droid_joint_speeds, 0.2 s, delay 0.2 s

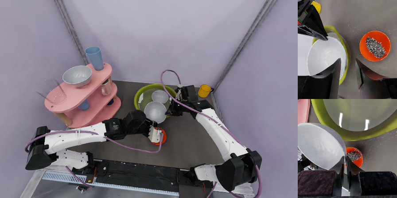R joints 21 81 75 -46 -17 26, 304 -123 209, 43 49 -76, 13 -86 -49, 4. L joints -63 77 60 -15 3 51, 210 -49 213, 34 -78 -53, -77 9 -63, 29. Camera -87 -35 827, 62 4 -79, 9 -100 2

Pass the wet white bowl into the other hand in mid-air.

[0.00, 0.00, 0.00, 0.00, 0.00, 0.00, 1.00, 0.05, 0.08, -0.02, 0.10, 0.07, 0.05, 0.66]
